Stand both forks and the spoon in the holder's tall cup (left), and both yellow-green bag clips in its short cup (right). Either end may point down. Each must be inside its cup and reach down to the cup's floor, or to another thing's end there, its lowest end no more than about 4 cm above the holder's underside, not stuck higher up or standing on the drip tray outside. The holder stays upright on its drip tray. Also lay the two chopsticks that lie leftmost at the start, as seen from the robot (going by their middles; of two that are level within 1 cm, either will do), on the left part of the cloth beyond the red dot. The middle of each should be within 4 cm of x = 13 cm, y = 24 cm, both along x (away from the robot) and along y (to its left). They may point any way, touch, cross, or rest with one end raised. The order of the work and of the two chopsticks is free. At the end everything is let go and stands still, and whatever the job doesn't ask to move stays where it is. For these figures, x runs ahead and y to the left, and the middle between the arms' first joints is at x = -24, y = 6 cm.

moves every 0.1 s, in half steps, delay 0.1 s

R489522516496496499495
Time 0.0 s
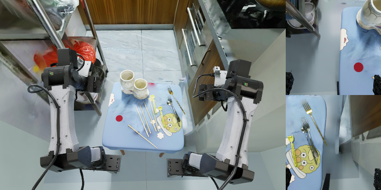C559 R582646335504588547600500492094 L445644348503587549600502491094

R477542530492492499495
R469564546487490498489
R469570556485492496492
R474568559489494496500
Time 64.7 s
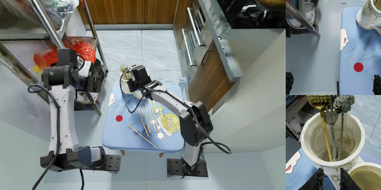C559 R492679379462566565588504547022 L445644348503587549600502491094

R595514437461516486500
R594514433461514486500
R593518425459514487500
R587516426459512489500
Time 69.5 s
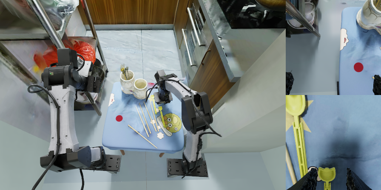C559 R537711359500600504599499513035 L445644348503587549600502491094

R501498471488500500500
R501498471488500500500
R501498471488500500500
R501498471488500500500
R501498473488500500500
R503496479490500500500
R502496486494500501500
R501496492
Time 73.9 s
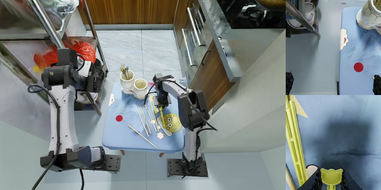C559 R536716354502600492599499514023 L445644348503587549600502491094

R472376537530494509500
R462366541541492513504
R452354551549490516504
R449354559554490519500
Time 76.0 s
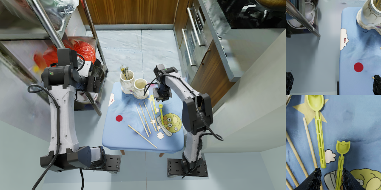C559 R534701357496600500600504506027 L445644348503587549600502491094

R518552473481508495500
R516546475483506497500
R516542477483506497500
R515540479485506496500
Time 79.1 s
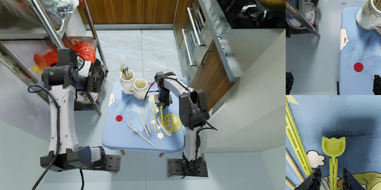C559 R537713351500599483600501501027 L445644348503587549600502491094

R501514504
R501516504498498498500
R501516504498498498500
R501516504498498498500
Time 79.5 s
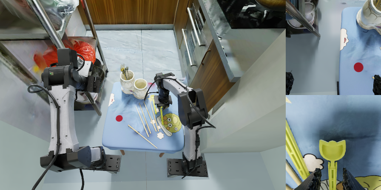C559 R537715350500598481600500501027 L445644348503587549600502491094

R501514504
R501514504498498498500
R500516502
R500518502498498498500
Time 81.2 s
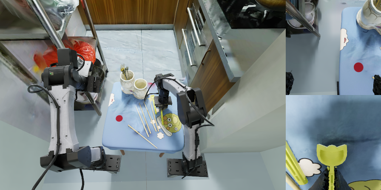C559 R538717350501598479600499501008 L445644348503587549600502491094

R498500500500500500504
R496472503
R495444507
R482410523515496504500
R469386544530492507500
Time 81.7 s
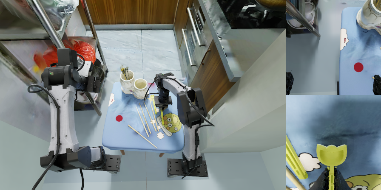C559 R538715350501597477600499501008 L445644348503587549600502491094

R458376552540488509500
R450360561551484512500
R444352566557482514500
R446354566559482514500
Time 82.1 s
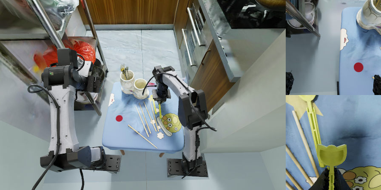C559 R532703357497600491600503504008 L445644348503587549600502491094

R448358566561482514500
R447358568563480513500
R446354574569480514500
R461378566559484510500
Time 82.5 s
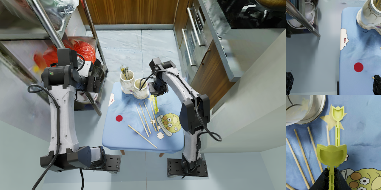C559 R525689362491599508599508511008 L445644348503587549600502491094

R461372568563484511500
R460364572569484510500
R451348580577482513500
R459360570569486512500
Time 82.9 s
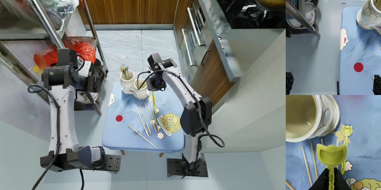C559 R521681367486597522598510518008 L445644348503587549600502491094

R460350572571486514500
R460346572573486514500
R464360563567488513500
R458354564571488514500
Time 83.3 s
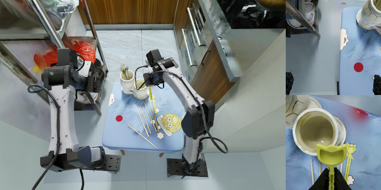C559 R516673372481591536596510525008 L445644348503587549600502491094

R469368554563492513500
R463362557569490514500
R460368560574488516500
R454372565580486517500
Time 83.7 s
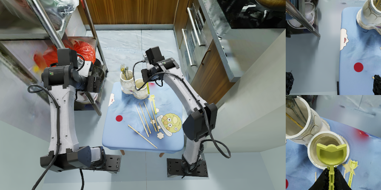C559 R512665377475583549594510531008 L445644348503587549600502491094

R453382567580486517500
R455384567580488519500
R458382562576490517500
R462380553572492518500
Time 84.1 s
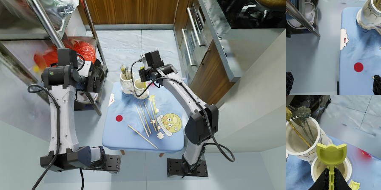C559 R507666382468573561592508539008 L445644348503587549600502491094

R466374549568492519500
R471376542564494517500
R472378537562494518500
R471380533560494516500
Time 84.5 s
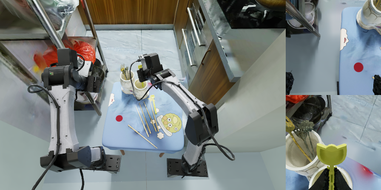C559 R505666387464564568590505543008 L445644348503587549600502491094

R471382529558494516500
R474378525553494515500
R479380520547496514500
R482382515543496513500
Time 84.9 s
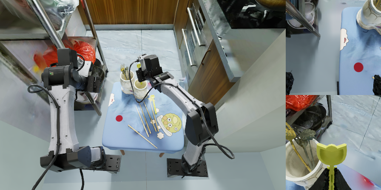C559 R503666390462557573589503545008 L445644348503587549600502491094

R486388513541498513500
R486390511539498512500
R488392510537498512500
R487392508537498512500
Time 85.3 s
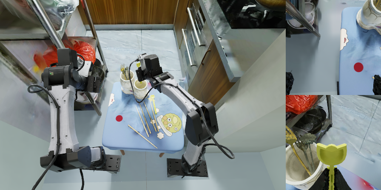C559 R502665390461555574589503545008 L445644348503587549600502491094

R487392508537498512500
R487392508537498512500
R487392508537498512500
R487392508537498512500
R487392508537498512500
R488392510537498512500
R489398508535498512500
R492418510530500509500
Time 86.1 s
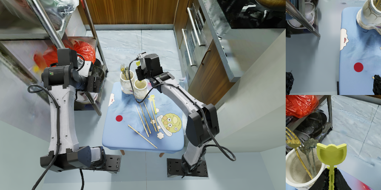C559 R502661390460551576589502546008 L445644348503587549600502491094

R492440512524500508500
R492450512519500507500
R494452511519500507500
R494454511519500507500
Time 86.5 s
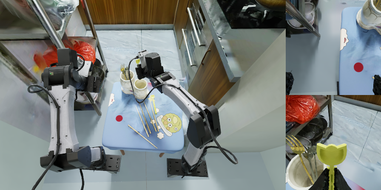C559 R501657390459548577588501547008 L445644348503587549600502491094

R494454511519500507500
R494454511517500507500
R494454511517500507500
R494454511517500507500
R494454511517500507500
R494452511517500507500
R494452511517500507500
R496454511517500505500
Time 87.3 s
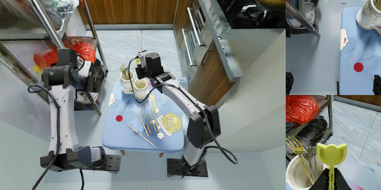C559 R501657390459548578588501547008 L445644348503587549600502491094

R495456509517500505500
R495456509517500505500
R497484507515502506509
R500512502513502504500
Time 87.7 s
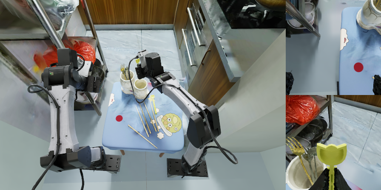C559 R501657390458547578588501547009 L445644348503587549600502491094

R501540496511502502500
R502548498511502502500
R501516504513502506500
R499510508517502507500
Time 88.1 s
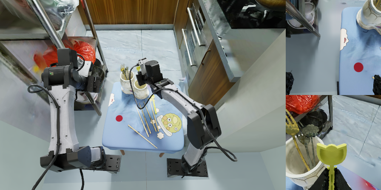C559 R502670387459552575588501547009 L445644348503587549600502491094

R499514508517502507500
R499514506515502506500
R499516506513502506500
R496510511515502507500
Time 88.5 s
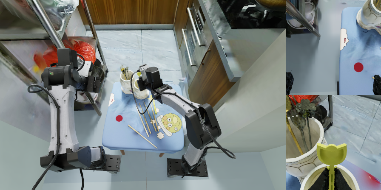C559 R503679385460552575588501547009 L445644348503587549600502491094

R498518511513502506500
R498518511511502504500
R496514513511502504500
R494516513511502504500
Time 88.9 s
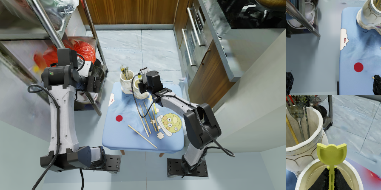C559 R504683384459551576588500547009 L445644348503587549600502491094

R494514513509502503500
R494516513507502503500
R494518513507502503500
R496526511
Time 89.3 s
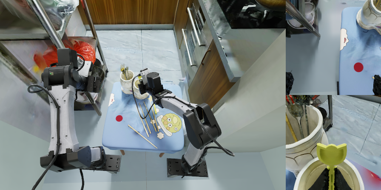C559 R504684384459549577588500547009 L445644348503587549600502491094

R496530511
R496530511
R494522513
R494516513
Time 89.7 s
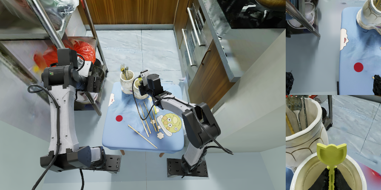C559 R505686383459549577588500547009 L445644348503587549600502491094

R494512513
R494512513
R494514513
R496514513
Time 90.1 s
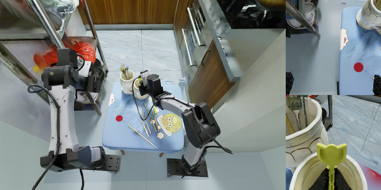C559 R505686384459548577588500547009 L445644348503587549600502491094

R496514513
R496514513
R496514513
R494514513
R495512509
R497504507
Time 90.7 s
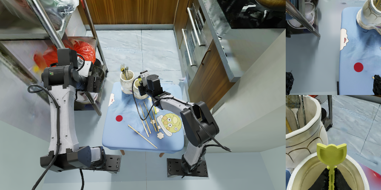C559 R504688384459548577588500547009 L445644348503587549600502491094

R499502504
R499502504
R499504504
R499504504
R499504504
R501504504
R501504504
R501504504
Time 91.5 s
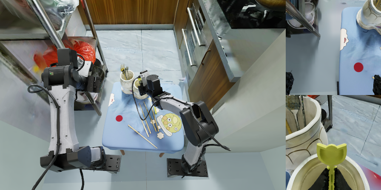C559 R504688385458547578588500547009 L445644348503587549600502491094

hold
hold
hold
hold
hold
